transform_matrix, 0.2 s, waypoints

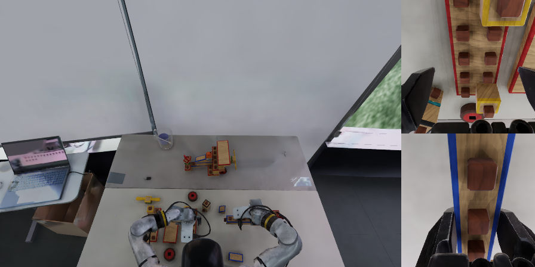R 259 -245 77, 1 -13 -99, 100 -5 2, 31. L 259 57 61, 14 -2 -99, 8 100 -1, 79. Camera -67 -1 1086, 65 -1 -76, -3 -100 -2
right matrix: 0.048 0.999 0.009 0.259 0.990 -0.047 -0.135 -0.245 -0.134 0.015 -0.991 0.077; gripper: 0.031
left matrix: -0.988 0.077 0.137 0.259 0.075 0.997 -0.020 0.057 -0.139 -0.010 -0.990 0.061; gripper: 0.079

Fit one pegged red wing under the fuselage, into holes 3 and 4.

right matrix: 0.047 0.999 0.010 0.259 0.990 -0.046 -0.136 -0.245 -0.135 0.016 -0.991 0.077; gripper: 0.000
left matrix: -0.988 0.080 0.135 0.260 0.077 0.997 -0.024 0.057 -0.137 -0.014 -0.991 0.054; gripper: 0.080
